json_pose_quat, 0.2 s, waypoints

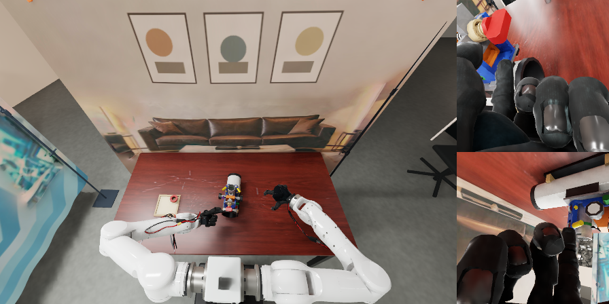R 413 -246 248, -13 39 -91, -94 -34 -1, 73, tips -77 -109 163, -51 -199 171, -30 -151 102, -14 -149 95, -2 -130 70. L 380 49 179, 54 -81 22, 1 -26 -97, 22, tips -23 140 199, -8 160 188, -1 133 118, 2 131 100, 14 126 83. Camera -71 -30 1282, 63 4 -77, 4 -100 -2
{"right": {"position": [0.413, -0.246, 0.248], "rotation": [0.127, -0.801, 0.560, 0.171], "gripper": 0.073, "thumb": [-0.077, -0.109, 0.163], "index": [-0.051, -0.199, 0.171], "middle": [-0.030, -0.151, 0.102], "ring": [-0.014, -0.149, 0.095], "little": [-0.002, -0.130, 0.070]}, "left": {"position": [0.380, 0.049, 0.179], "rotation": [0.173, -0.221, 0.582, -0.763], "gripper": 0.022, "thumb": [-0.023, 0.140, 0.199], "index": [-0.008, 0.160, 0.188], "middle": [-0.001, 0.133, 0.118], "ring": [0.002, 0.131, 0.100], "little": [0.014, 0.126, 0.083]}}

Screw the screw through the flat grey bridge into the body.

{"right": {"gripper": 0.075, "index": [-0.051, -0.198, 0.171], "little": [-0.003, -0.130, 0.070]}, "left": {"position": [0.382, 0.039, 0.181], "rotation": [0.174, -0.233, 0.582, -0.760], "gripper": 0.025, "thumb": [-0.022, 0.140, 0.199], "index": [-0.008, 0.160, 0.187]}}
